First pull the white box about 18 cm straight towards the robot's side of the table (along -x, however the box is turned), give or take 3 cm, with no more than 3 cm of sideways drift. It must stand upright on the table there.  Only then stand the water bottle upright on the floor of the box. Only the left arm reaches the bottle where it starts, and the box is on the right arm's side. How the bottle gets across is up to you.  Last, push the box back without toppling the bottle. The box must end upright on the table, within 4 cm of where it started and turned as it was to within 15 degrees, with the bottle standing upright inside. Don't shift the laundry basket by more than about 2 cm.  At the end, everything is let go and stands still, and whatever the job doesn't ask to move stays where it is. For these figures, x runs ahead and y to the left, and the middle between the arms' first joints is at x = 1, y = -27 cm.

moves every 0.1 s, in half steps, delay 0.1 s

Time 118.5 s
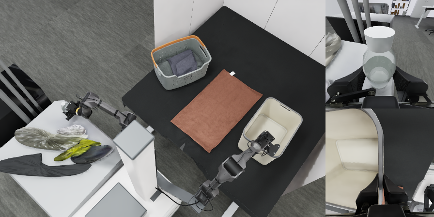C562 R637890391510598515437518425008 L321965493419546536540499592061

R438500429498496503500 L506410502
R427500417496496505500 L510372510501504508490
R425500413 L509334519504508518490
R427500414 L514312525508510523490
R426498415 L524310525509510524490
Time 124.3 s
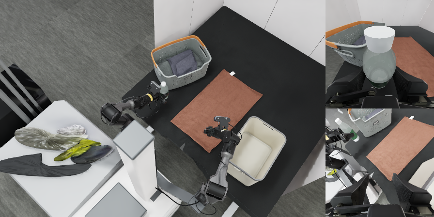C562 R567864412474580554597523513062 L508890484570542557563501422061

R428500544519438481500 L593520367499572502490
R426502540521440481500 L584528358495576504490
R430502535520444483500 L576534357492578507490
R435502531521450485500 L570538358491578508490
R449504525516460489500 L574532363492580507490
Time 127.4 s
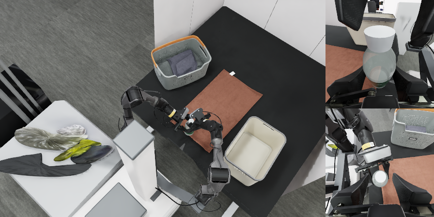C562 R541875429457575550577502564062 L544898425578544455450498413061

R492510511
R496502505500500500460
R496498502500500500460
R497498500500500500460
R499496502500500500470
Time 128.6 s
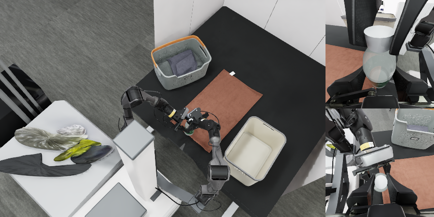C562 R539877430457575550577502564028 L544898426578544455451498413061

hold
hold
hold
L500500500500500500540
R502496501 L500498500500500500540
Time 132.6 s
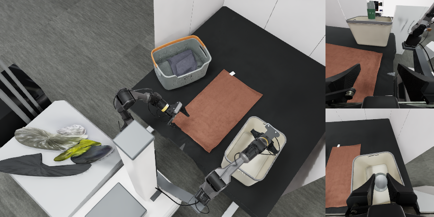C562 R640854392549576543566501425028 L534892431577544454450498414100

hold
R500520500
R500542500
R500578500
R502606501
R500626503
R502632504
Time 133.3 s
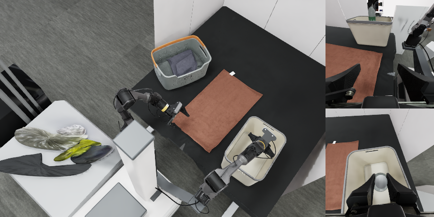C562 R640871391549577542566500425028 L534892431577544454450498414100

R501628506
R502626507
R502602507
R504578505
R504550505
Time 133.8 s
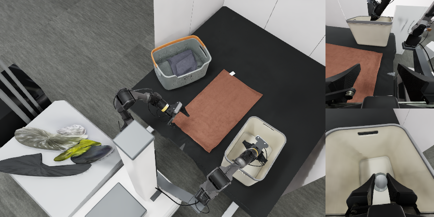C562 R639895391549576543566499425028 L534892431577544454450498414100

R504536505
R502524504
R500516503
R499512502
R499512502
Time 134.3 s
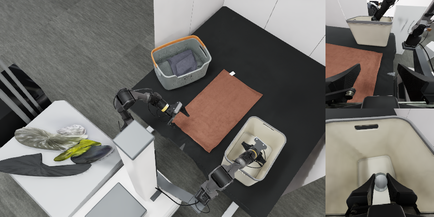C562 R639898391550575544566499425028 L534892431577544454450498414100

R500510500500502503536
R498508499500500503536
R497508500500500503529
R492512497498500506510
R492512497496500505500
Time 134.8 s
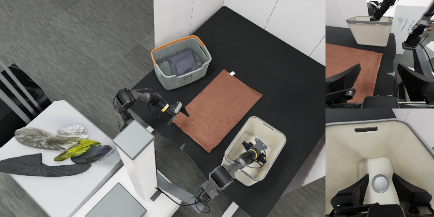C562 R640897391551574545566500425063 L534892431577544454450498414100

R492512497
R492512497
R493510500
R494506501
R496504499
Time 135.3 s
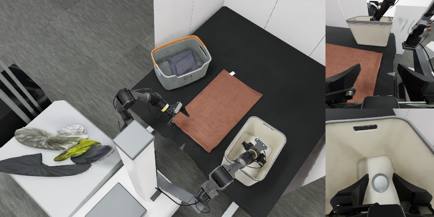C562 R640898391550575543565500424063 L534892431577544454450498414100

hold
hold
R493478492
R486456485
R475412469
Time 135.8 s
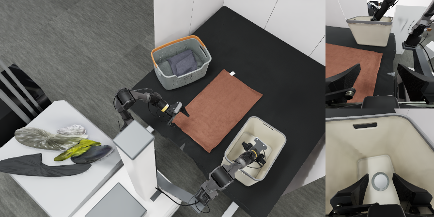C562 R637896389548577543566500425063 L534892431577544454450498414100

R471374461
R462360447510514507492
R452366437515526516492
R447412436522542531500
R447450441524554538500
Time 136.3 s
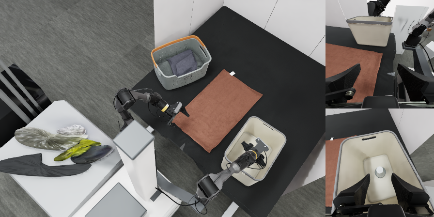C562 R629874380547578542557510418056 L534892431577544454450498414100

R450478446526562542500
R452484450526566542500
R452486450528568540500
R452486450527570537500
R451488449526572536500
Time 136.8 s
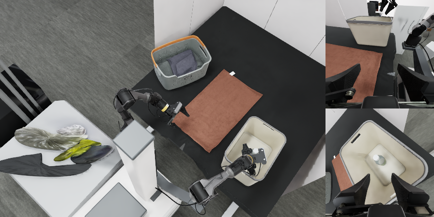C562 R619872370540585536508536407056 L534892431577544454450498414100

R449492448523572537500
R449494448520570534500
R450496450518568533500
R460496460514556525500
R471498469511542518500
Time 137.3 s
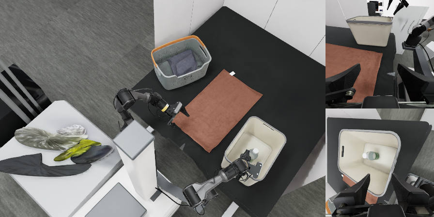C562 R609871360534589529456543421056 L534892431577544454450498414100

R484496481506524509500
R493496490503512502500
R496496495
R498496496
hold
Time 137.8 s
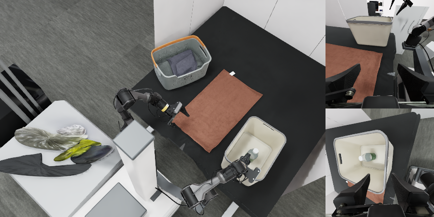C562 R607871358534590528446542427056 L534892431577544454450498414100

hold
hold
hold
hold
hold
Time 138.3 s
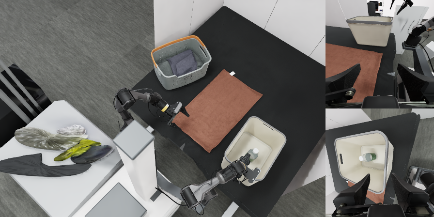C562 R607872357533590527445542427056 L534892431577544454450498414100

hold
R500522503494500511500
R501542506489500519500
R500570507483500530500
R501592508479500539500
R500584510481500536500
R500566510484498528500
R501540508490498517500
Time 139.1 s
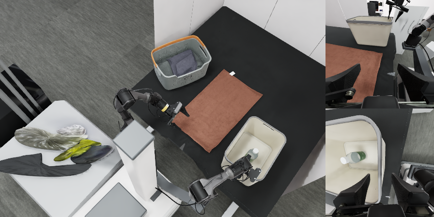C562 R606886358512598515438519424056 L534892431577544454450498414100

R504520508497500508500
R502506507498500503460
R504498505499500502460
R504496505500500500465
R504496505500500500484
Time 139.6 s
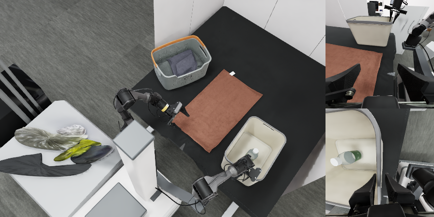C562 R607888358509599513438516423011 L534892431577544454450498414100

R504498505
R501498506
R502498504
R502498504
R501498506
R502498504
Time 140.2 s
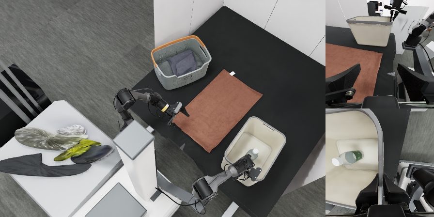C562 R607888359509599513438515423009 L534892431577544454450498414100

R502498504
R500498503
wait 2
R507496510
R516494519
R532492538
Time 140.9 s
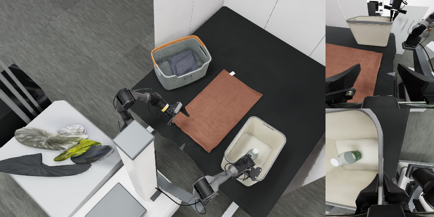C562 R607888359506599511438513423008 L534892431577544454450498414100

R548492553
R563492566506498492500
R571490572507498490500
R577490577508498489500
R581490579508498489500
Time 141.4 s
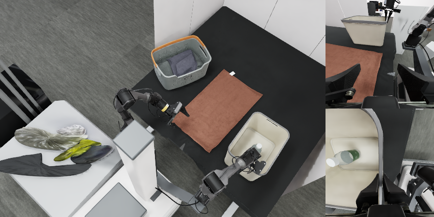C562 R616888371503600509437509423008 L534892431577544454450498414100

R580488581509498487500
R578488580509500487500
R578490580508500489500
R578488580508500489500
R574490575508498489500
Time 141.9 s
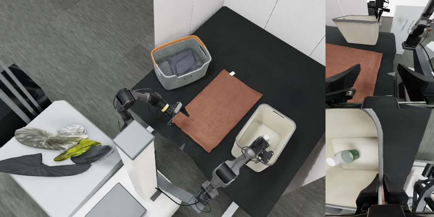C562 R629888385504599510437510423008 L534892431577544454450498414100

R567492567508498489500
R554492552506498489500
R539494538504498491500
R525496523503498492500
R516496512502498494500
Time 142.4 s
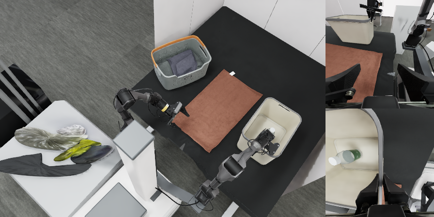C562 R636888393507599512437514424008 L534892431577544454450498414100

R512496507502498494540
R511496506502498494540
R509496504501498496535
R507498500500498497516
R506498499500498497505
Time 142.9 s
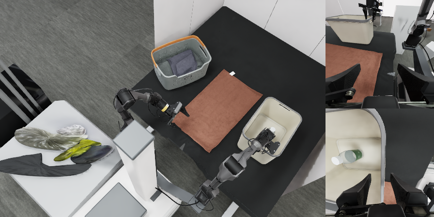C562 R638888394508599513437515424055 L534892431577544454450498414100

hold
hold
hold
hold
R496482492505498496500
R492464484509498492500
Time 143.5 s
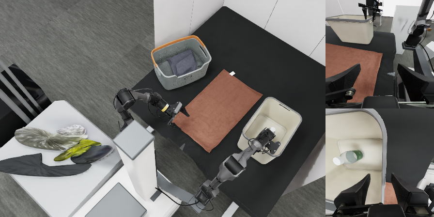C562 R638887394509599513438516424055 L534892431577544454450498414100

R485434474515500486500
R480416466519500481500
R481424469519502484500
R483440475517500487500
R488470486509500494500
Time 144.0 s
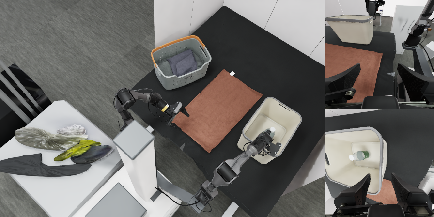C562 R636872389522595524442532426055 L534892431577544454450498414100

R490490493
R495500496
R495502496
R494502498
R494502498
R497502498
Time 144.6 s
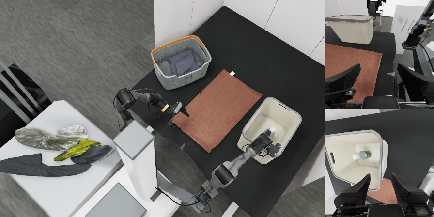C562 R635871388523594525442534426055 L534892431577544454450498414100

hold
hold
hold
hold
hold
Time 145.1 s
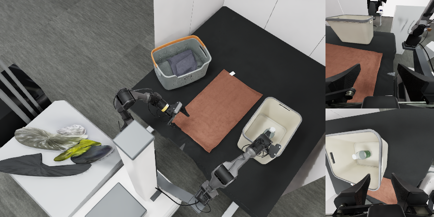C562 R635871388522594526442534426055 L534892431577544454450498414100

hold
hold
hold
hold
hold
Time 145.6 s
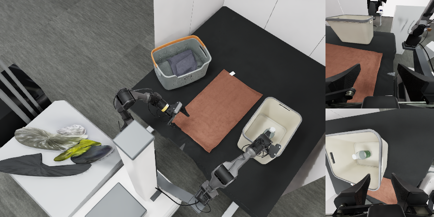C562 R635871388522594526442534426055 L534892431577544454450498414100

hold
hold
hold
hold
hold
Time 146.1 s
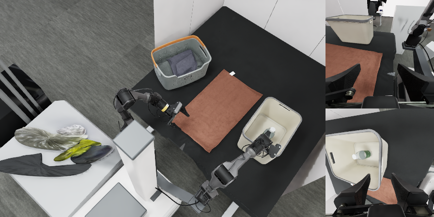C562 R635871388522594526442534426055 L534892431577544454450498414100

done
